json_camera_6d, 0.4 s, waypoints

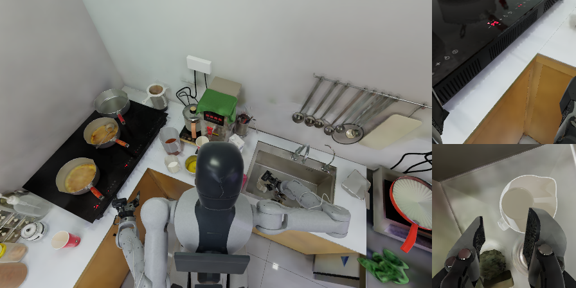R 357 270 1378, -42 1 91, 66 -68 31, 40. L -514 288 1148, -26 -78 56, 96 -17 21, 113. Camera 1314, 3 -50 -86
{"right": {"position": [0.357, 0.270, 1.378], "rotation": [-0.625, -0.729, -0.279, 0.660, -0.684, 0.311], "gripper": 0.040}, "left": {"position": [-0.514, 0.288, 1.148], "rotation": [0.068, -0.598, -0.799, 0.963, -0.170, 0.210], "gripper": 0.113}}

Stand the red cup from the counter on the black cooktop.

{"right": {"position": [0.357, 0.270, 1.378], "rotation": [-0.625, -0.729, -0.279, 0.660, -0.685, 0.310], "gripper": 0.040}, "left": {"position": [-0.640, 0.382, 1.093], "rotation": [-0.022, -0.651, -0.759, 0.768, -0.497, 0.404], "gripper": 0.114}}
